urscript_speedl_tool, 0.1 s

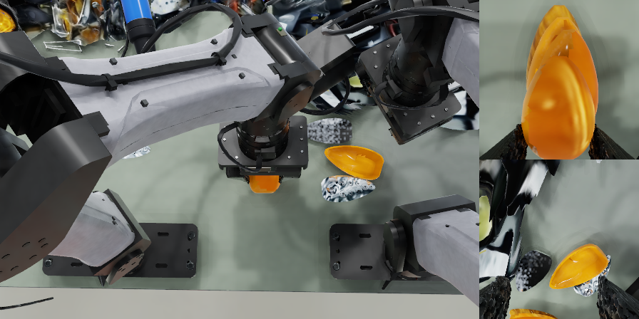R 155 604 199, 0 100 -2, 45 -2 -89, 57. L 4 665 134, 1 97 -25, 100 -2 -1, 41. Camera 704, -4 97 22, 100 4 0

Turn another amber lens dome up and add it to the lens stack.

speedl(in_tool([0.000, 0.000, 0.000, 0.00, 0.00, 0.00]), a=5) # right
rq_move(98) # right
speedl(in_tool([-0.002, 0.002, -0.005, 0.00, 0.00, 0.00]), a=5) # left
rq_move(150) # left
